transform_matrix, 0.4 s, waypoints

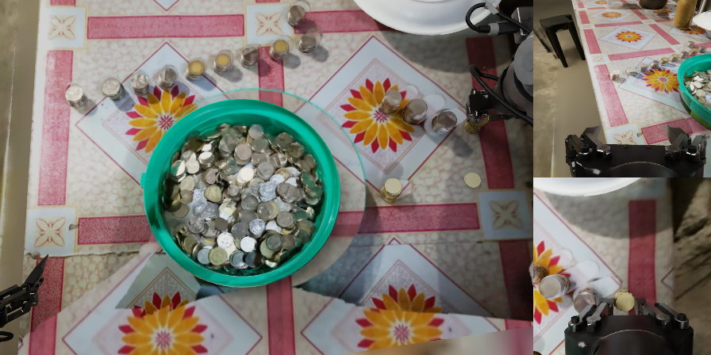R 515 -347 31, 17 1 -98, 5 -100 0, 27. L 296 323 119, 78 -22 -59, -26 -97 2, 88. Camera 115 -11 989, 31 0 -95, -1 -100 0
right matrix: 0.984 0.049 0.174 0.515 0.048 -0.999 0.011 -0.347 0.174 -0.003 -0.985 0.031; gripper: 0.027
left matrix: 0.570 -0.258 0.780 0.296 -0.134 -0.966 -0.221 0.323 0.810 0.022 -0.585 0.119; gripper: 0.088

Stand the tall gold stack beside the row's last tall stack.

right matrix: 0.984 0.045 0.173 0.515 0.045 -0.999 0.008 -0.349 0.173 0.000 -0.985 0.031; gripper: 0.039
